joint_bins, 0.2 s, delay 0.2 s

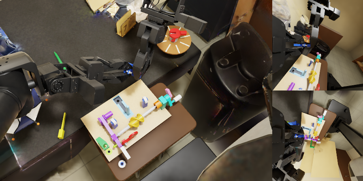R joints 76 -158 -56 -66 33 -67 -8, 395 -11 199, -32 57 -76, -26 71 65, 13. L joints -85 37 -115 -68 5 -53 -17, 435 -4 182, -12 -84 -53, -42 53 -74, 12. Camera 134 182 787, 35 -24 -91, -58 -82 0

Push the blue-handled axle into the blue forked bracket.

128 127 129 130 126 123 128 0 128 128 128 128 128 128 128 0
